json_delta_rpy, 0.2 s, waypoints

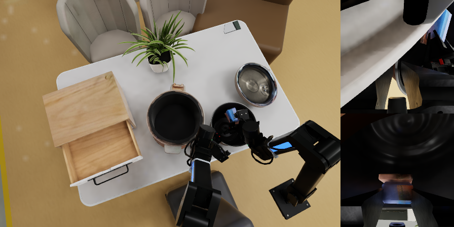R 374 -239 127, 74 -12 -66, 15 99 -1, 35. L 326 -113 147, 10 -66 -74, 19 -72 67, 12. Camera 271 151 1064, 26 -11 -96, -39 -92 0

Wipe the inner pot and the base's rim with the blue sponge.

{"right": {"position": {"x": 0.7, "y": -20.7, "z": -2.0}, "rotation": {"roll": 0.4, "pitch": -0.6, "yaw": -17.0}, "grip": 0.00}, "left": {"grip": 0.00}}
